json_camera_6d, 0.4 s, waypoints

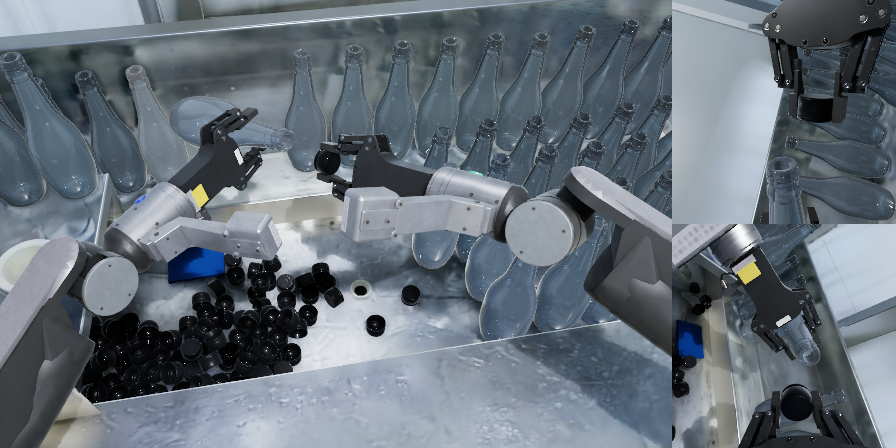R -5 -72 640, -78 -29 56, 13 -94 -30, 28. L -103 -116 688, 53 -66 54, 24 72 64, 36. Camera 746, 0 -64 -77
{"right": {"position": [-0.005, -0.072, 0.640], "rotation": [-0.615, 0.159, -0.772, 0.134, -0.944, -0.302], "gripper": 0.028}, "left": {"position": [-0.103, -0.116, 0.688], "rotation": [0.815, 0.209, -0.540, 0.242, 0.725, 0.645], "gripper": 0.036}}

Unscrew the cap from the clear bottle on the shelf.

{"right": {"position": [0.065, -0.132, 0.599], "rotation": [-0.626, 0.204, -0.753, -0.083, -0.977, -0.196], "gripper": 0.017}, "left": {"position": [-0.183, -0.105, 0.639], "rotation": [0.714, -0.141, -0.686, 0.578, 0.671, 0.464], "gripper": 0.000}}
